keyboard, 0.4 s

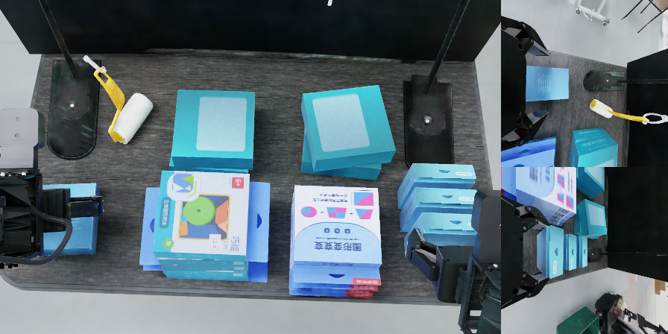R 270 811 273, 2 70 71, 100 0 -4, 84. L -278 839 332, -2 91 42, 100 1 3, 106. Camera 907, 0 91 42, 100 0 0

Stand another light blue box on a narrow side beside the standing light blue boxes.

R> f20 w8 x13 L> a4 f39 w19
